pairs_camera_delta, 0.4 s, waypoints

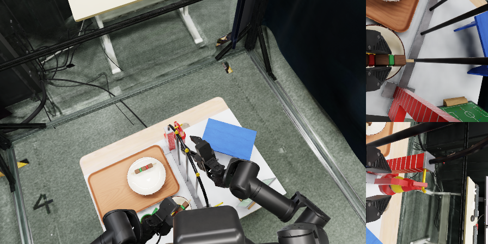R 21 86 1281, -48 -41 78, 82 -52 23, 40. L -13 364 1217, 42 -2 91, 72 62 -32, 22. Camera 1359, -2 -44 -90

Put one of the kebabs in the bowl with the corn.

R: position x=+0 y=+0 z=+0 grip=+1 | L: position x=+4 y=+7 z=+6 rotation rx=+0.0 ry=-0.2 rz=-0.3 grip=-22
